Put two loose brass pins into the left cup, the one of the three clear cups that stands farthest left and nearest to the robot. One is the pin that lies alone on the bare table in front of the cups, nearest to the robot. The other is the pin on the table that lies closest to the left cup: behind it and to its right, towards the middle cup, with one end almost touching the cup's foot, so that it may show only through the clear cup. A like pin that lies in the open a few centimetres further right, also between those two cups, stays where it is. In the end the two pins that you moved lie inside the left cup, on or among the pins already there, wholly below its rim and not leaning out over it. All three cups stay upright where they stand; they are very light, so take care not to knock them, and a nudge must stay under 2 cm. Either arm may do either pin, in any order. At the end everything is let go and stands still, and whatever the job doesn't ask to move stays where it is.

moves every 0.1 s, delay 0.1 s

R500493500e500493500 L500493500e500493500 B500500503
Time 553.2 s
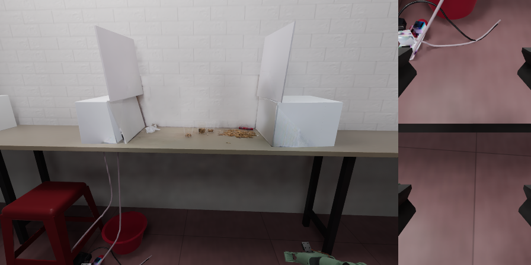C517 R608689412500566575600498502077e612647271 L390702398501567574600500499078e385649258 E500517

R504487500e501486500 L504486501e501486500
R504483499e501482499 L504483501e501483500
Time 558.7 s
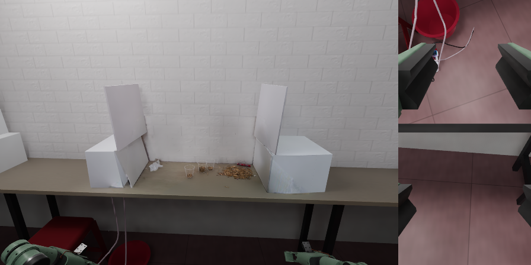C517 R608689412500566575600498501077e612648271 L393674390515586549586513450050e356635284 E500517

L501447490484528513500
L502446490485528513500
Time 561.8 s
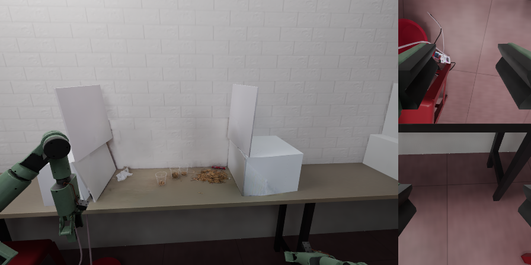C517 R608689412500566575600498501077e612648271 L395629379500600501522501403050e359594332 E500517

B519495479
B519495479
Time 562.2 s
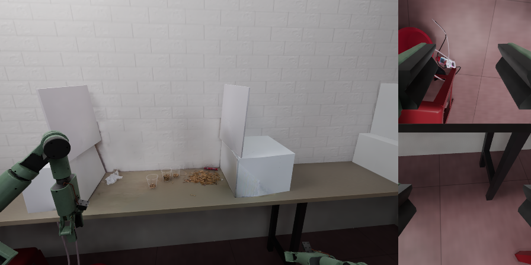C517 R608689412500566575600498501077e612648271 L395629379500600501522501403050e359594333 E500517

B519495480
B519495480
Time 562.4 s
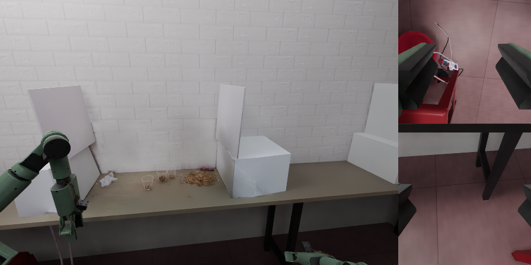C517 R608689412500566575600498501077e612648271 L395629379500600501522501403050e359594332 E500517

B520495480
B520495479
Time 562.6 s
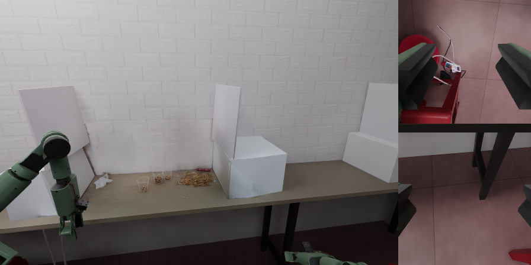C517 R608689412500566575600498501077e612648271 L395629379500600501522501403050e359594333 E500517

B520496479
B519496479
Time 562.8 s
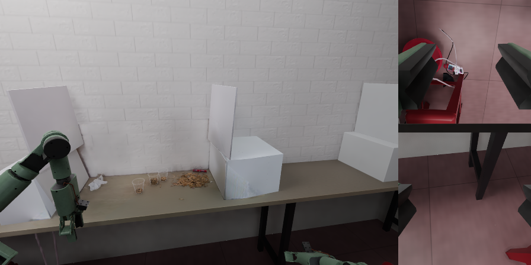C517 R608689412500566575600498501077e612648271 L395629379500600501522501403050e359594333 E500517

B519496479
B519495479
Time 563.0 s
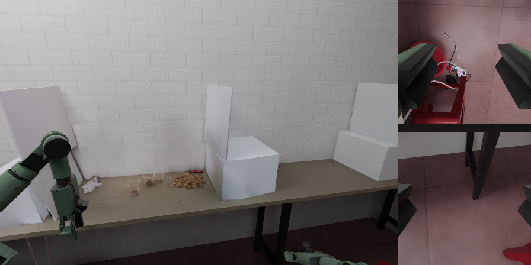C517 R608689412500566575600498501077e612648271 L395629379500600501522501403050e359594333 E500517

B519495479
B520495479
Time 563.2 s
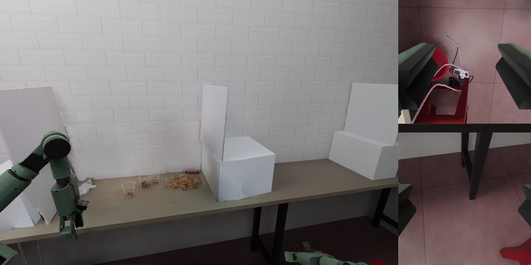C517 R608689412500566575600498501077e612648271 L395629379500600501522501403050e359594333 E500517

B520495479
B520495480
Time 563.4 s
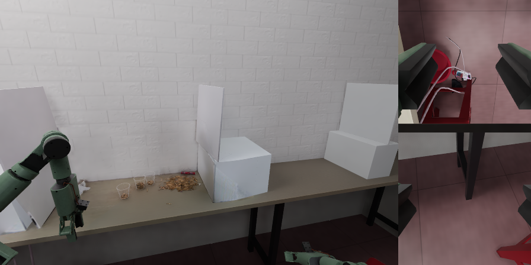C517 R608689412500566575600498501077e612648271 L395629379500600501522501403050e359594333 E500517

B519495480
B519495480
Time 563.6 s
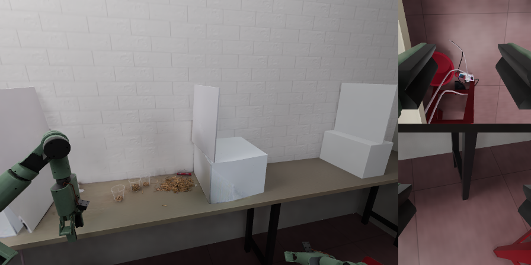C517 R608689412500566575600498501077e612648271 L395629379500600501522501403050e359594332 E500517

B519496479
B519496479
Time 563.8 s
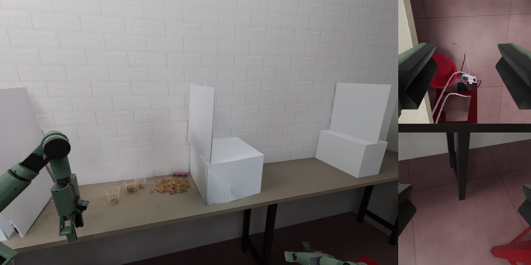C517 R608689412500566575600498501077e612648271 L395629379500600501522501403050e359594333 E500517

B519496479
B520495479
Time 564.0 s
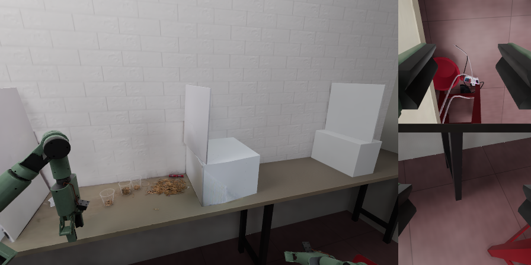C517 R608689412500566575600498501077e612648271 L395629379500600501522501403050e359594332 E500517

B520495479
B520495479
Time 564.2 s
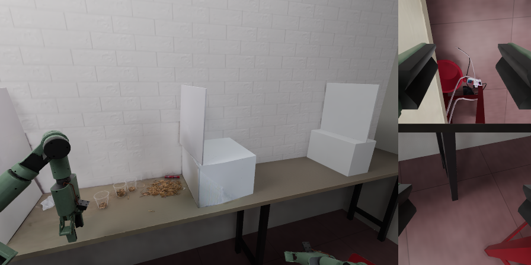C517 R608689412500566575600498501077e612648271 L395629379500600501522501403050e359594333 E500517

B520495479
B519496480
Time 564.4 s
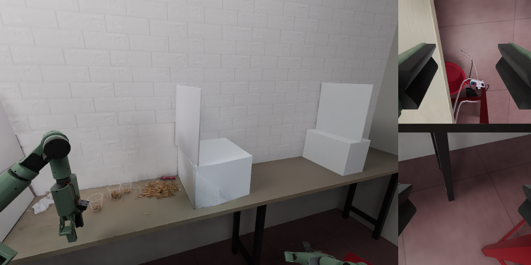C517 R608689412500566575600498501077e612648271 L395629379500600501522501403050e359594332 E500517

B519496480
B519496479
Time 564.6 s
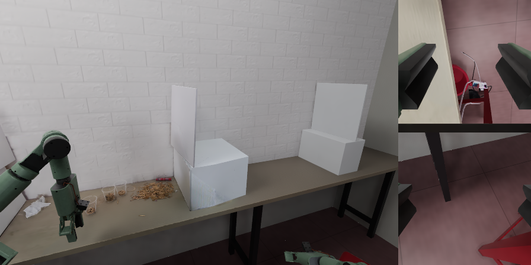C517 R608689412500566575600498501077e612648271 L395629379500600501522501403050e359594333 E500517

B519496479
B519495479
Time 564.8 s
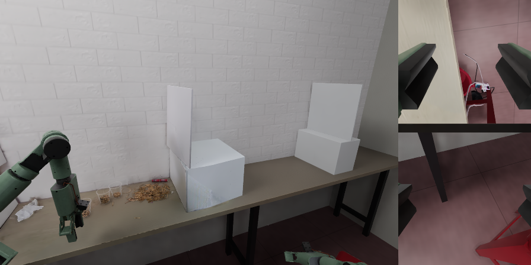C517 R608689412500566575600498501077e612648271 L395629379500600501522501403050e359594333 E500517

B520495479
B520495479
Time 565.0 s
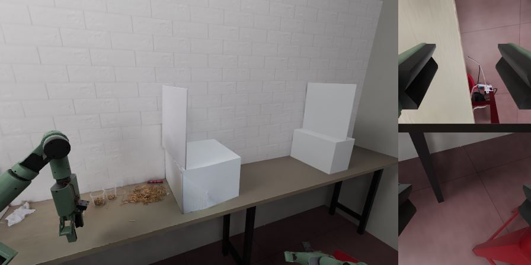C517 R608689412500566575600498501077e612648272 L395629379500600501522501403050e359594333 E500517

B520495480
B520496480
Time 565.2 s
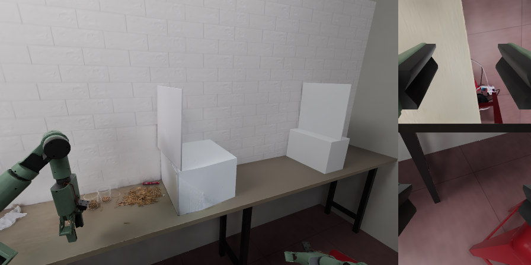C517 R608689412500566575600498501077e612648271 L395629379500600501522501403050e359594332 E500517

B519496479
B519496479
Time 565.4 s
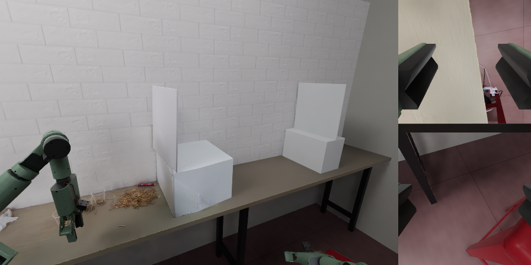C517 R608689412500566575600498501077e612648271 L395629379500600501522501403050e359594333 E500517

B519496479
B519495479
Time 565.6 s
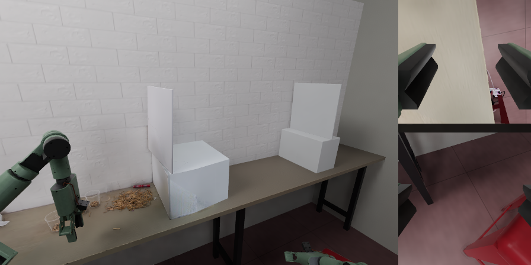C517 R608689412500566575600498501077e612648271 L395629379500600501522501403050e359594333 E500517

B520495479
B520495479
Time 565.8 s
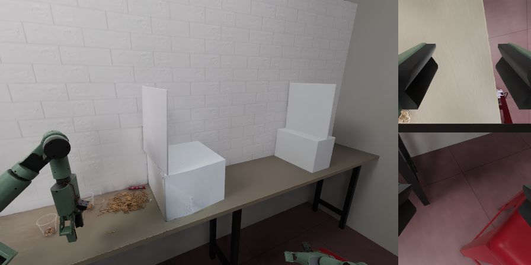C517 R608689412500566575600498501077e612648271 L395629379500600501522501403050e359594333 E500517

B520496479
B520496480
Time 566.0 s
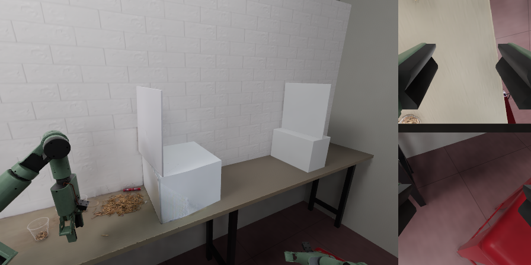C517 R608689412500566575600498501077e612648271 L395629379500600501522501403050e359594333 E500517

B519496480
B519496479
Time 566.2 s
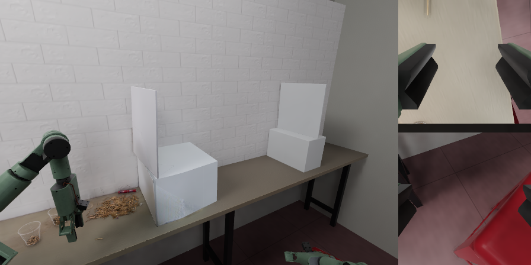C517 R608689412500566575600498501077e612648271 L395629379500600501522501403050e359594333 E500517

B519496479
B519496479
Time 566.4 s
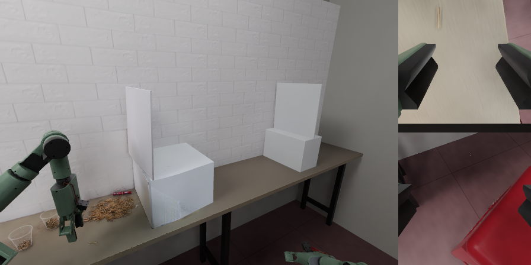C517 R608689412500566575600498501077e612648271 L395629379500600501522501403050e359594333 E500517

B520496479
B515497485
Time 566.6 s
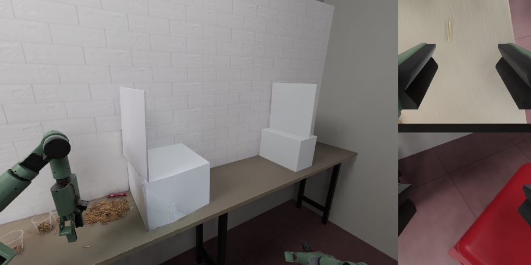C517 R608689412500566575600498501077e612648271 L395629379500600501522501403050e359594332 E500517

B510498490
B505499495
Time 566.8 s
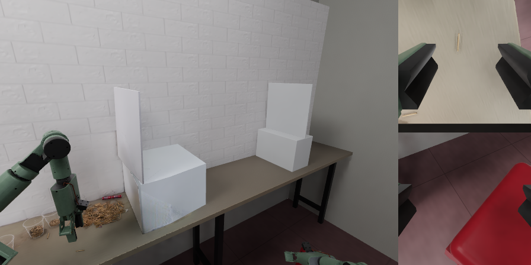C517 R608689412500566575600498501077e612648271 L395629379500600501522501403050e359594332 E500517

hold
hold
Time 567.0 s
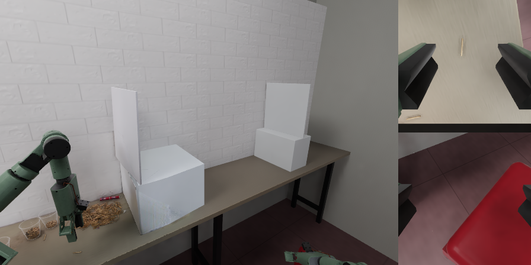C517 R608689412500566575600498501077e612648271 L395629379500600501522501403050e359594332 E500517

hold
hold
L496510500499502500466
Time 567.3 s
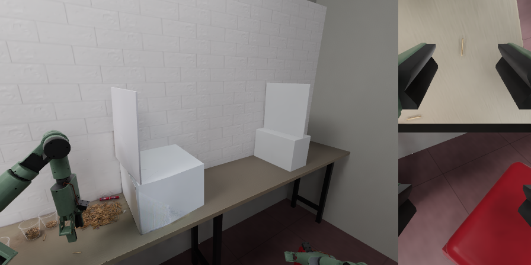C517 R608689412500566575600498501077e612648271 L395629379500600501522501403050e359594332 E500517

L492521501499504500466
L489533501500504500475
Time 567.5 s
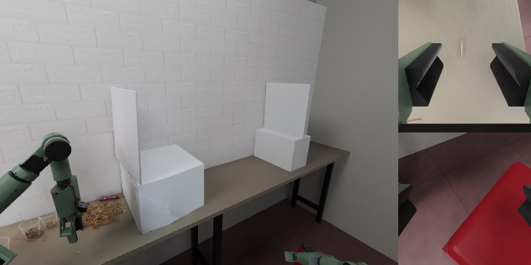C517 R608689412500566575600498501077e612648271 L394634379500600500518500402021e357596330 E500517

L489541501500505499495
L493532500499503500506
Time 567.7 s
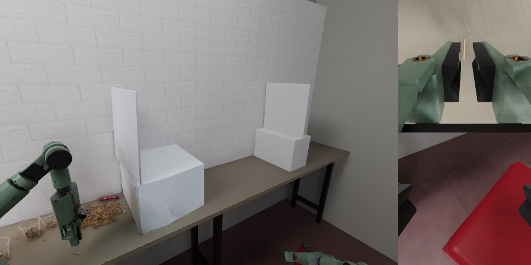C517 R608689412500566575600498501077e612648271 L392642379501600500514500401013e355599327 E500517

L497521499
L499510500
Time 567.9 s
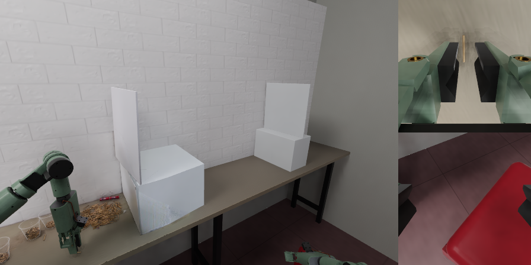C517 R608689412500566575600498501077e612648271 L391647379500600499514499401014e354601325 E500517

L499503500
hold
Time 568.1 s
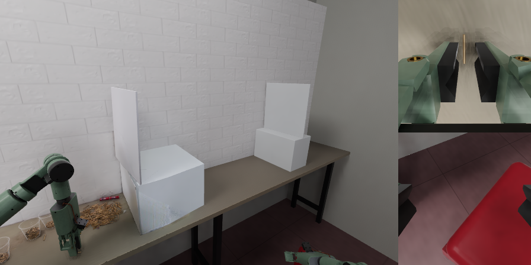C517 R608689412500566575600498501077e612648271 L390648379500600499514499401014e354602325 E500517

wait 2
L501501500
L501503500
L501504501501500500500
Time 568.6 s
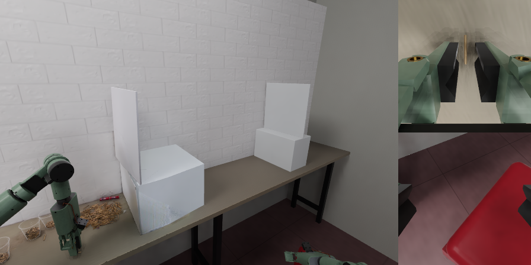C517 R608689412500566575600498501077e612648271 L390648379500600500514499401014e354602325 E500517

L501504500
L500504500
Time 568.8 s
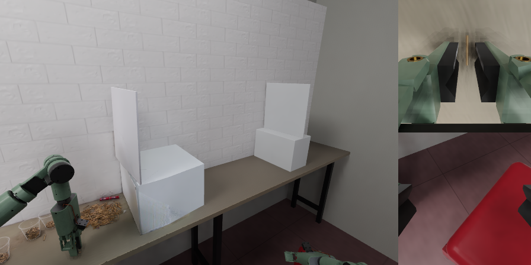C517 R608689412500566575600498501077e612648271 L390649379500600500515500401014e354603324 E500517

L500503500
L500503500
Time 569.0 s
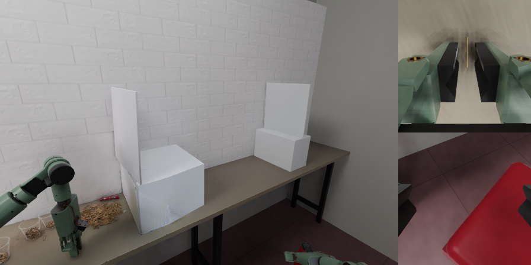C517 R608689412500566575600498501077e612648271 L391650380500600500515500401014e353603324 E500517

L500504500
L500504500
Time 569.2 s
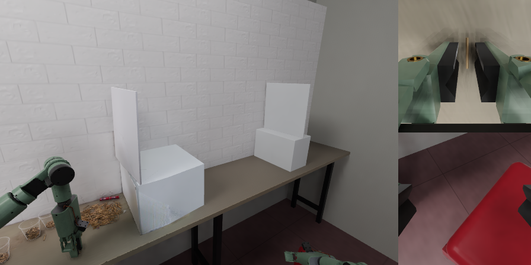C517 R608689412500566575600498501077e612648271 L391650380500600500514500401014e353603324 E500517

L500500500
L500500500
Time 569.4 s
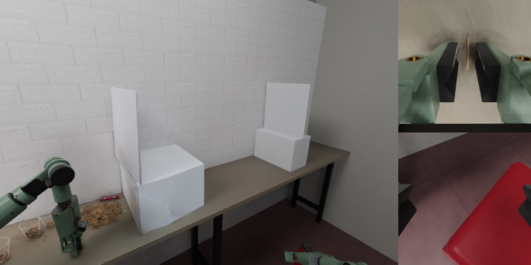C517 R608689412500566575600498501077e612648271 L391650380500600501514501401015e353603324 E500517

L500500500
L500499500
L500498499
L500498499
hold
L500499500500500500495
L500499500500500500495
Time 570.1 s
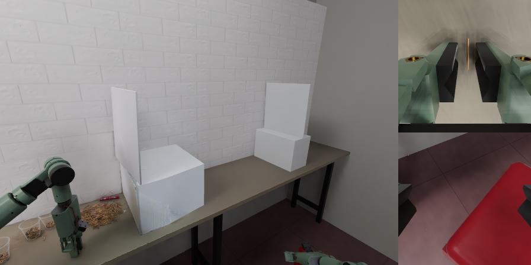C517 R608689412500566575600498501077e612648271 L391650380500600500514500401015e353603324 E500517

L500500500500500500495
L500500500500500500495
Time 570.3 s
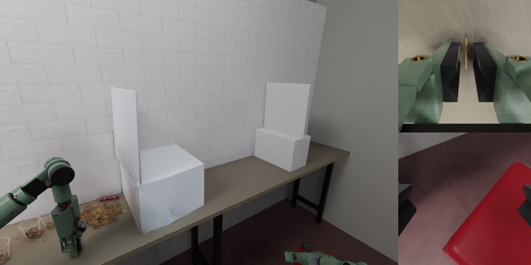C517 R608689412500566575600498501077e612648271 L391650379500600500514500401010e353603324 E500517

L500500500500500500495
L500500500500500500495
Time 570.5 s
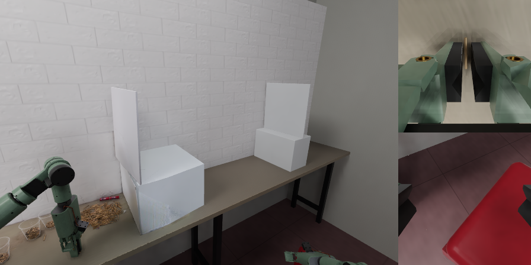C517 R608689412500566575600498501077e612648271 L391650379500600500514500401002e353603324 E500517

hold
hold
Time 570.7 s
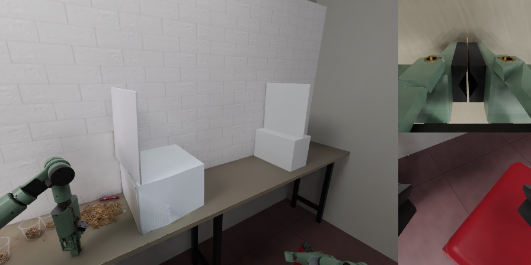C517 R608689412500566575600498501077e612648271 L391650379500600500514500401001e354603324 E500517

hold
L500493500
L500487500
L497479500
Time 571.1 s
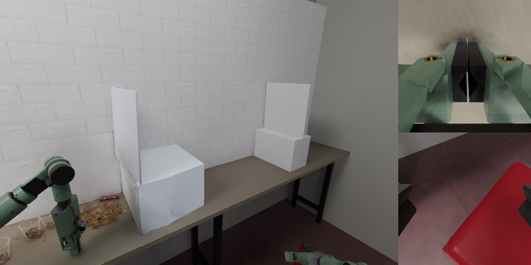C517 R608689412500566575600498501077e612648271 L391648379500600500514500401001e354602325 E500517

L493473499
L492478500
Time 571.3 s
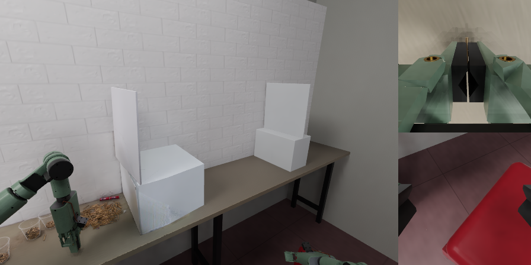C517 R608689412500566575600498501077e612648271 L390643379500600500514500401001e354600326 E500517

L492485500
L496493500
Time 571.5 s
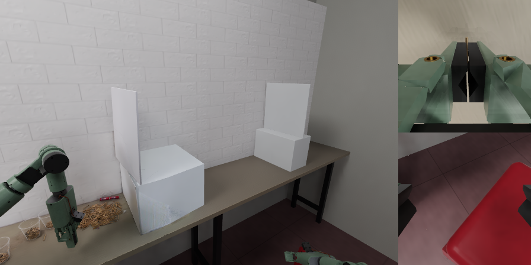C517 R608689412500566575600498501077e612648271 L388639379500600500514500401001e353598327 E500517

L499498500
hold
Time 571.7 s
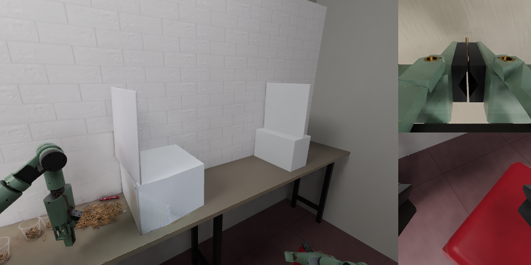C517 R608689412500566575600498501077e612648271 L388639379500600500514500401001e353598327 E500517

hold
L497493500500497500500
L494487499500494500500
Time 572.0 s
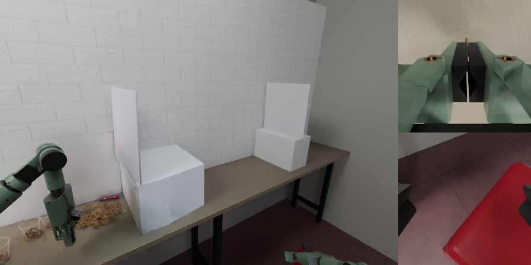C517 R608689412500566575600498501077e612648271 L387638379500600500516500401001e353597327 E500517

L484478498500486500500
L476472498500479500500
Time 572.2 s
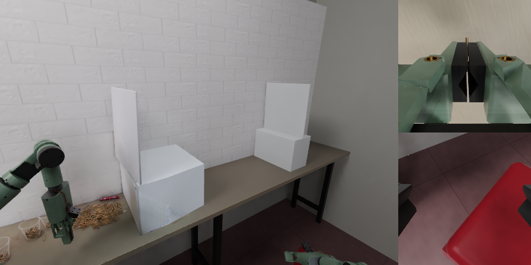C517 R608689412500566575600498501077e612648271 L384633378500600500526500403001e352596328 E500517

L466477497500472500500
L457485496500465500500
